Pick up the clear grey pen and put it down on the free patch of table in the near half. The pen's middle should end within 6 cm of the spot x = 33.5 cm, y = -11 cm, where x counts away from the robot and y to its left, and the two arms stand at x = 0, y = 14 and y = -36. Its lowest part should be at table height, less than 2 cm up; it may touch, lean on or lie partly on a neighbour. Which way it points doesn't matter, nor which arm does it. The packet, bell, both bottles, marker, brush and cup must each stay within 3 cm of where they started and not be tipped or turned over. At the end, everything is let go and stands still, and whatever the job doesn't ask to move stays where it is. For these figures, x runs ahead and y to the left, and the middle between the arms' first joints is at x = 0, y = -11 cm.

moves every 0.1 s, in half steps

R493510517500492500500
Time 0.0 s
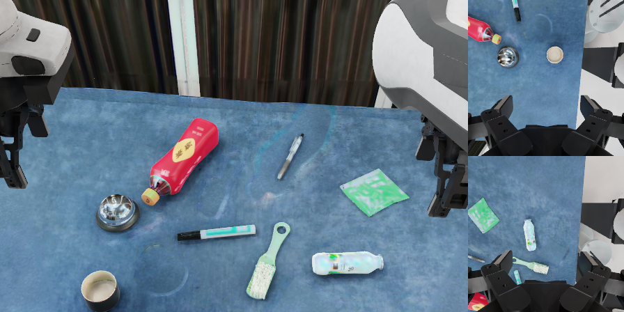C547 R565629358498600500492500400085e555546240 L438629370500600499495499400085e431545252

R488518533500484500500
R478532558500476500500
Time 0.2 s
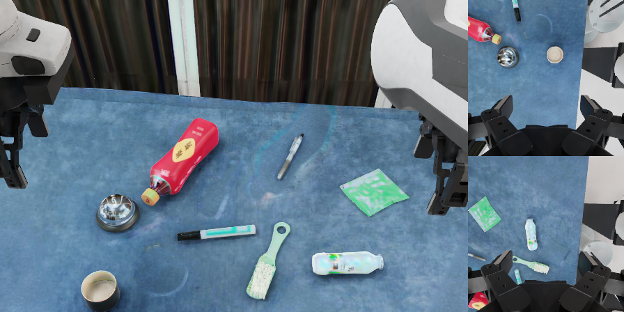C547 R565630360498600501495501400085e555545241 L438629370500600499495499400085e431545252

R471546576498470500500
R468554584496470500500
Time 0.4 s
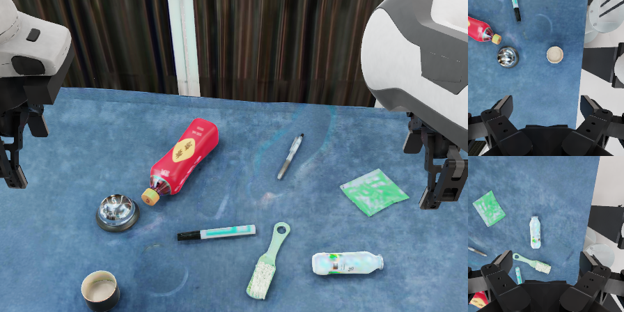C547 R563632364498600502502502400085e557543246 L438629370500600499495499400085e431545252

R466558593494470498491
R466560596494470498491
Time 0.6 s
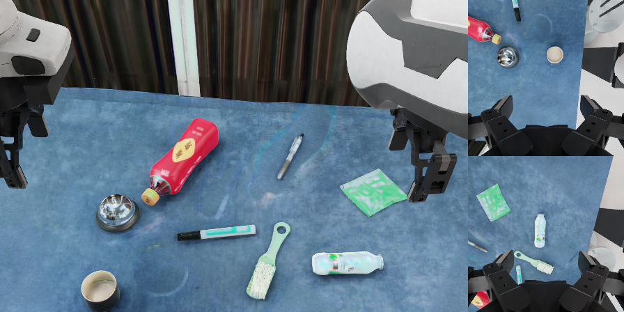C547 R560635370498600502509502400079e558541253 L438629370500600499495499400085e431545252

R467558598494468498494
R477544576494476500500
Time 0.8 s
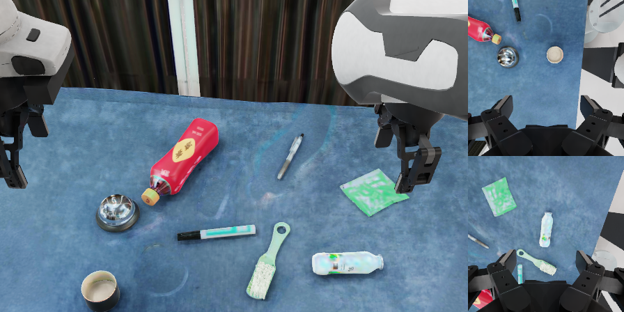C547 R558639375499600501515501401076e558539260 L438629370500600499495499400085e431545252

R477544576496476500495
R475546580496476500495
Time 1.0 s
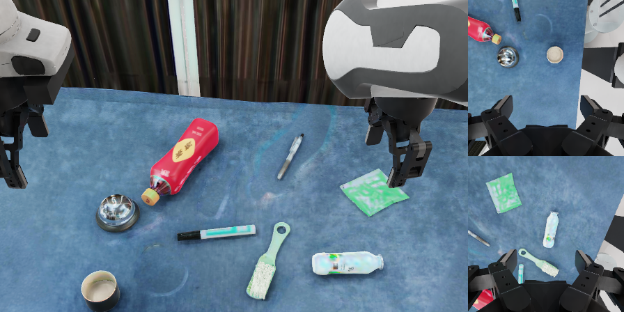C547 R557641380499600501521501402072e558537267 L438629370500600499495499400085e431545252

R470550588498472500500
R475542570496478500500
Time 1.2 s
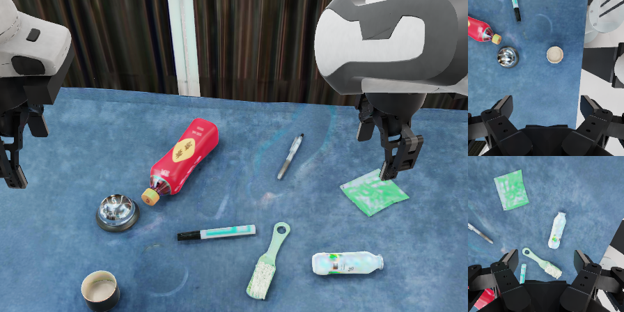C547 R555644385499600501526501404071e558537273 L438629370500600499495499400085e431545252

R473546574496478500495
R473550580496476500495
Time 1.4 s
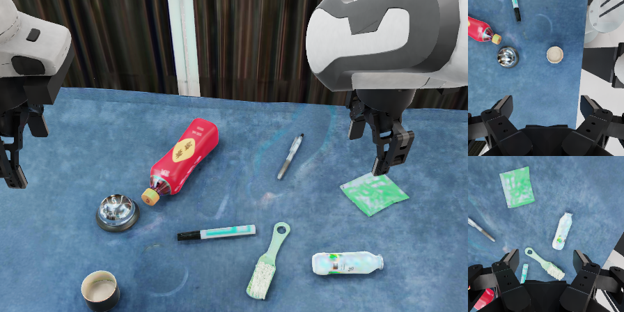C547 R553646389499600500531501405067e558537279 L438629370500600499495499400085e431545252

R468554590498472500500
R475544572498478500500
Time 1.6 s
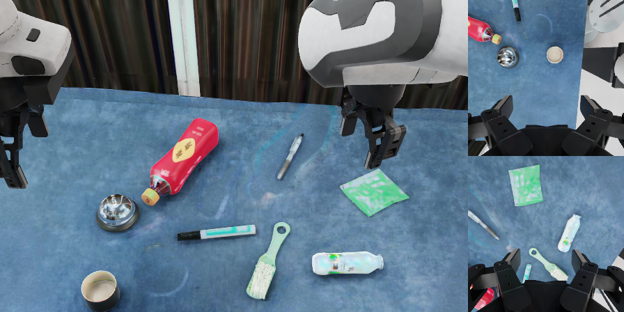C547 R552649394499600500537501407066e558537285 L438629370500600499495499400085e431545252

R473550576498478500495
R471552580498476500495
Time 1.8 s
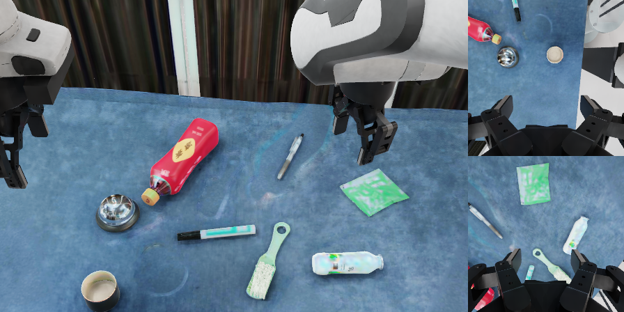C547 R550652398499600500541501409062e557538291 L438629370500600499495499400085e431545252

R468554590498472500500
R475546572498478498500
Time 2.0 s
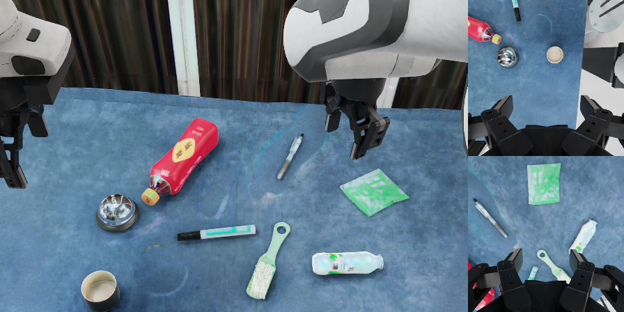C547 R548654403499600500547501411060e557539296 L438629370500600499495499400085e431545252

R473550576498476498495
R474552582498474498495
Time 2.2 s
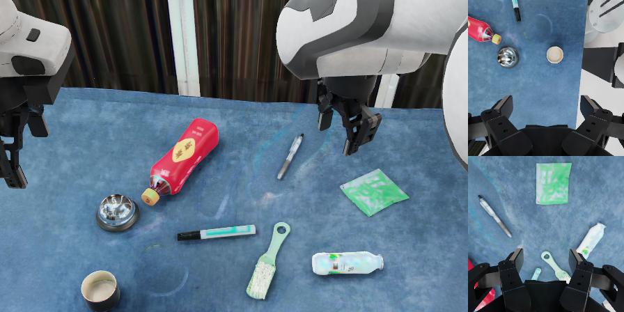C547 R546657407498600500551501414057e556540302 L438629370500600499495499400085e431545252

R472556592498472498500
R479546574500478498500
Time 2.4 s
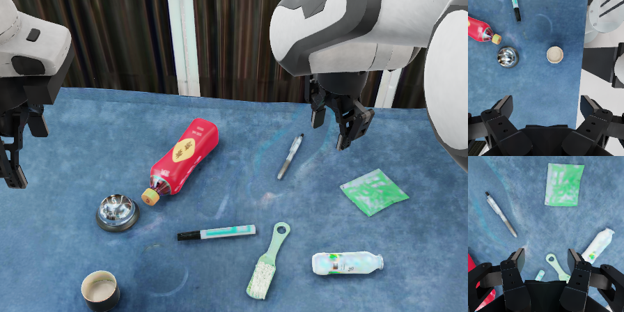C547 R544659412498600500556501417055e556542307 L438629370500600499495499400085e431545252

R479554578500476498496
R477558580500474498500
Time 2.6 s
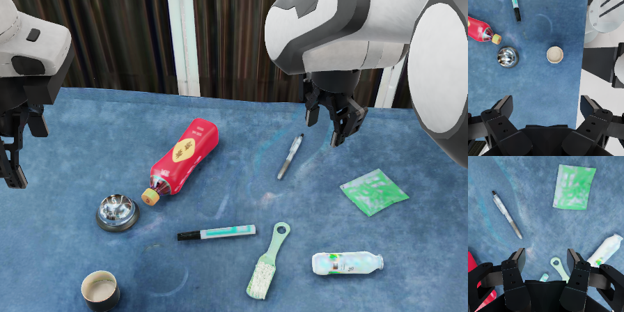C547 R543662417498600500560501420052e555544312 L438629370500600499495499400085e431545252

R474562588500470498500
R479552574500478498500
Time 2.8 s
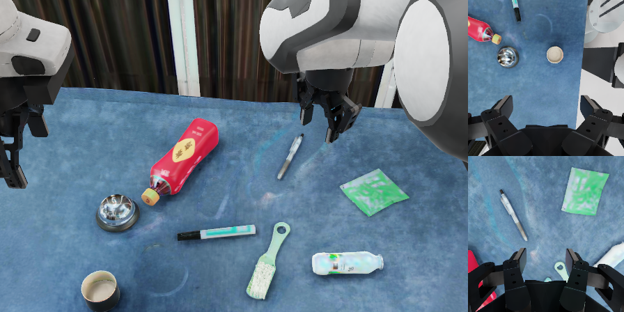C547 R541665421498600500565501424051e555547317 L438629370500600499495499400085e431545252

R479562574500478498495
R479568574500474498495
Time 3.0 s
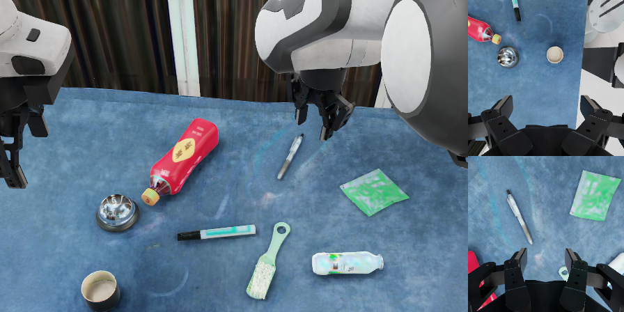C547 R540668425498600500568501427047e554550321 L438629370500600499495499400085e431545252

R475576580500470496500
R475590580500470498500
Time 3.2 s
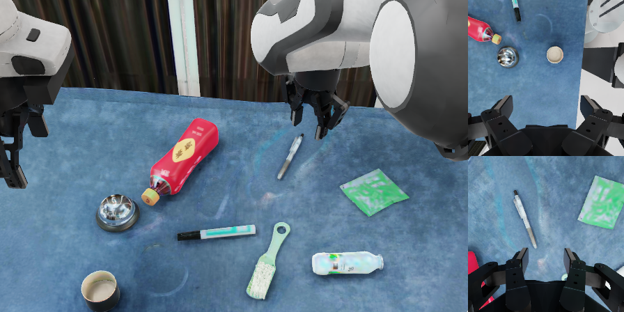C547 R538672429499600499573501432046e554553326 L438629370500600499495499400085e431545252

R475600576500468498500
R479604570500470498500
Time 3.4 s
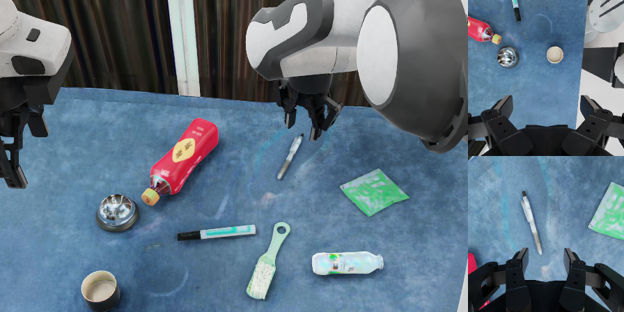C547 R536678433499600499578500437046e553557331 L438629370500600499495499400085e431545252

R486582555500476498500
R491574545500478498500
